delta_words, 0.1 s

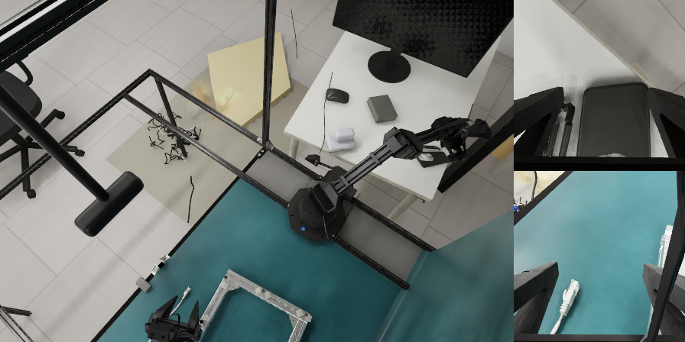R -216 1106 129, 23 33 92, 97 -8 -22, 62. L 766 1191 710, 28 96 5, 15 1 -99, 61. Camera 1220, 0 89 46, 100 0 0

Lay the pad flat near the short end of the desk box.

R right 0 L left 1 down 16 near 7 tipnear 1 cw 1 tipleft 1
